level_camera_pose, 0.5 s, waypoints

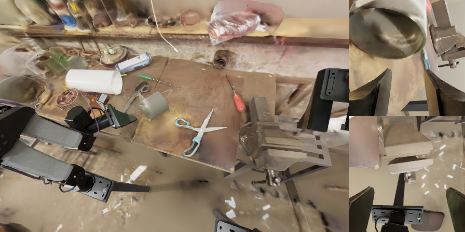R 270 289 116, 12 88 46, 96 1 -26, 87. L -256 508 293, 87 13 48, 33 -87 -37, 39. Camera 590, -12 86 49, 99 14 0
R567572279512588546596501474087 L436627323587513548533413463039

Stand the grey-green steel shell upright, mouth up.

L437626321589510544530413461038
